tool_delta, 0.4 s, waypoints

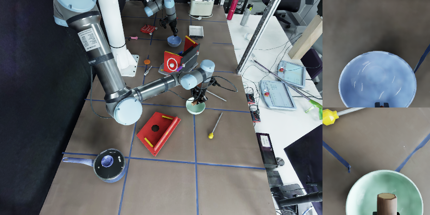R 246 924 693, -1 100 -1, 60 0 -80, 26. L 136 919 1449, 23 97 10, -38 0 93, 8. Camera 1024, 1 82 57, 100 -1 0

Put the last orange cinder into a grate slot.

R500500500500500500474 L542348434506493544492
